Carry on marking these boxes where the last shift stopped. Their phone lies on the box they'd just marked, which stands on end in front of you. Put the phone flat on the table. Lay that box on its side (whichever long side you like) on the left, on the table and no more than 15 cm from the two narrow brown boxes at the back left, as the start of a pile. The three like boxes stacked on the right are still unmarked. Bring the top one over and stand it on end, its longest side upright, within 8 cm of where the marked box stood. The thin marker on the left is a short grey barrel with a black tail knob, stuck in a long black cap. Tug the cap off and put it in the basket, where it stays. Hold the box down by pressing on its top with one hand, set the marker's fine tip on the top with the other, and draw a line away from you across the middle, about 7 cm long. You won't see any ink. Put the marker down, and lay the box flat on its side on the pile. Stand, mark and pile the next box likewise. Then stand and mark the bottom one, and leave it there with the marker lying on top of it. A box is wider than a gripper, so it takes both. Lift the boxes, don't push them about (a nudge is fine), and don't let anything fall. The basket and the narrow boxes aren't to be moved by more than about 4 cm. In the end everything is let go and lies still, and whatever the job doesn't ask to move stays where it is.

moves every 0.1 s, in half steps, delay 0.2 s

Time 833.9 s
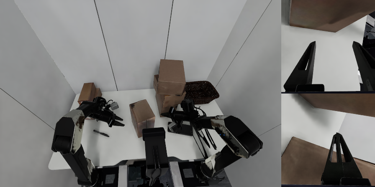C549 R528668357418542539459409511000 L474668342582557500533453418057

R484484503516492499500 L512488497498496494500
R492488499508496501500 L506492496
R494488498 L502496496
R496488498 L500496496
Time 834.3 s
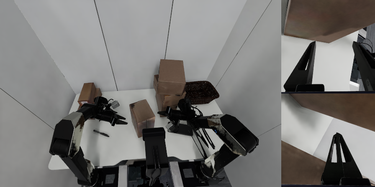C549 R526667358417540539457410502000 L476666343584554502534451420057

R496488498 L500496496
R496488498 L502496498
R496492498
R498496498
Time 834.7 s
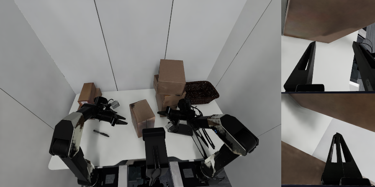C549 R525667358417539539457409501000 L476666342584554502533451420057

hold
hold
hold
hold
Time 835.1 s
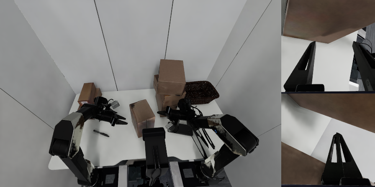C549 R525666358416538539458409499000 L477666343585553502533450420057

hold
R474504500 L524508504
R448508500 L547516510
R440510496 L556516508
R446510492 L549514510
R461502487498496502500 L531508508500504500500
R473500486498494504500 L518504505
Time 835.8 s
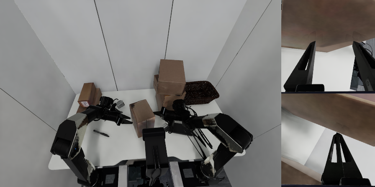C549 R515667357416538539458409499000 L486667344585553502533450419057

R477498480498492504500 L512500507502502498500
R474498474498488502500 L514496507506504498500
R476488474500488504500 L512488505506504498500
R476476476500488504500 L512480505506504498500
